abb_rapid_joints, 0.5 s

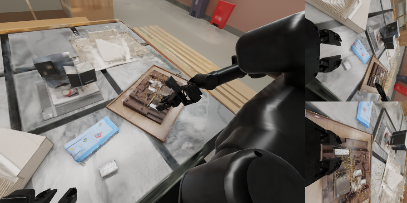R joints -62 -51 95 -119 -94 20 -49, 415 -82 85, 55 26 -80, 43 -90 1, 41. L joints 79 48 56 -116 41 12 -41, 244 490 152, 57 -35 -74, -53 -85 0, 40. Camera 59 337 732, 46 -46 -75, -58 -80 13
T_ROB_R: MoveAbsJ [-61.8,-51.5,95.3,-118.8,-94.2,20.0,-49.3], vmax, fine, tool0;
T_ROB_R: g_MoveTo 40.6;
T_ROB_L: MoveAbsJ [78.5,47.5,56.3,-115.6,40.7,12.5,-40.5], vmax, fine, tool0;
T_ROB_L: g_MoveTo 39.6;

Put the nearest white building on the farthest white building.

T_ROB_R: MoveAbsJ [-60.0,-49.8,96.4,-115.5,-91.8,18.3,-47.5], vmax, fine, tool0;
T_ROB_R: g_MoveTo 41.9;
T_ROB_L: g_MoveTo 40.1;
